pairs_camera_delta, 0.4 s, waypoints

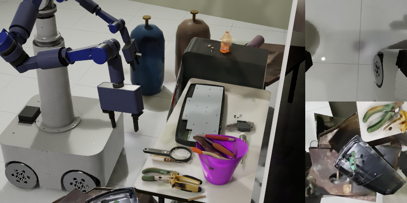R -94 83 1560, 12 90 41, 87 10 -48, 82. L -101 -218 2799, 30 85 44, -23 51 -83, 82. Base. Head 0 40. Camera 1105, 0 -85 -53

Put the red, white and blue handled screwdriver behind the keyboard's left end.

R: rotation rx=-0.4 ry=+0.1 rz=+0.0 | L: position x=+0 y=+0 z=+0 rotation rx=-0.1 ry=-0.1 rz=-0.1 | base forward=+20 left=+3 turn_left=+2.3
